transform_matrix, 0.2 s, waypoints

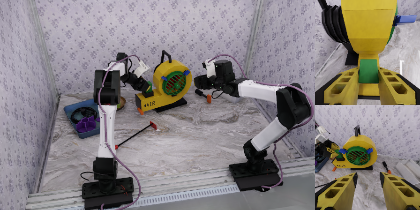R 367 -162 263, 90 28 -33, 30 -95 1, 46. L 491 80 173, 25 -76 -60, -95 -31 0, 30. Camera -735 226 941, 80 -13 -58, -16 -99 0
right matrix: 0.318 0.297 0.900 0.367 0.105 -0.955 0.278 -0.162 0.942 0.006 -0.335 0.263; gripper: 0.046
left matrix: 0.180 -0.952 0.247 0.491 -0.573 -0.305 -0.760 0.080 0.799 -0.005 -0.601 0.173; gripper: 0.030

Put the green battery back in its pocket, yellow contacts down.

right matrix: 0.319 0.297 0.900 0.367 0.106 -0.955 0.278 -0.162 0.942 0.007 -0.336 0.263; gripper: 0.047
left matrix: 0.215 -0.949 0.230 0.488 -0.591 -0.314 -0.743 0.084 0.778 0.024 -0.628 0.153; gripper: 0.000
